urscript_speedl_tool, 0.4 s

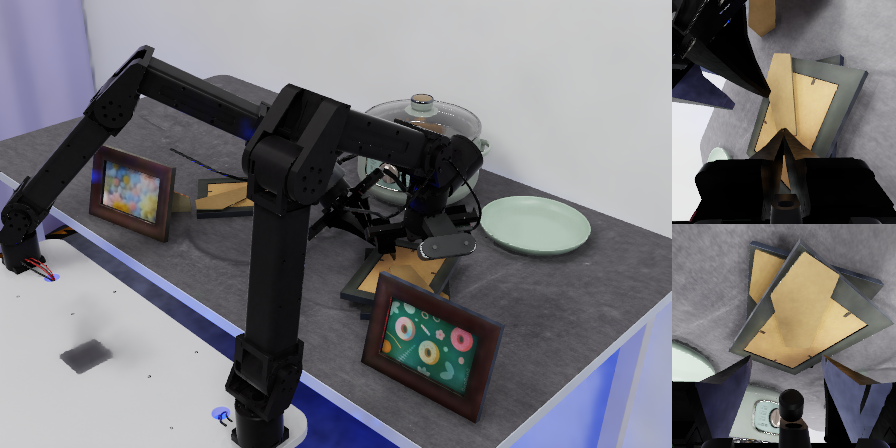R 132 678 1081, -1 89 46, -98 8 -17, 69. L 66 688 1127, 64 61 -46, -71 70 -6, 0. Camera 772, 0 50 86, 100 -1 0

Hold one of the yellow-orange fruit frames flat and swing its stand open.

speedl(in_tool([0.001, 0.002, 0.001, 0.00, 0.01, -0.01]), a=5) # right
rq_move(51) # right
speedl(in_tool([0.001, -0.002, -0.001, 0.00, 0.00, 0.00]), a=5) # left
rq_move(255) # left
